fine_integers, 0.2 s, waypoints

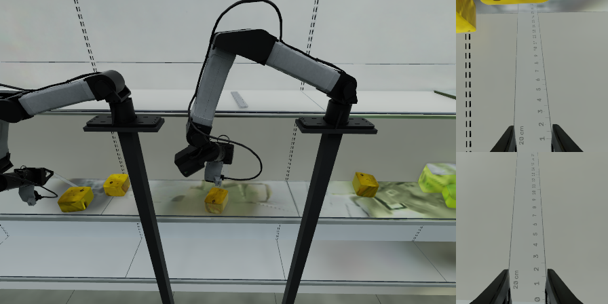R 72 28 -143, 84 -14 -52, 18 98 3, 27. L 125 748 -278, 90 0 -44, 0 100 0, 27. Camera -614 -1 255, 87 1 -50, 1 -100 0
7244,2793,-14315,2084,21062,-766,2658,12454,74838,-27814,-50,20284,-33,2652

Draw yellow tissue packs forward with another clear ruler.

4814,1675,-6229,6803,22278,116,1632,12855,74260,-25746,-60,20238,-70,1544
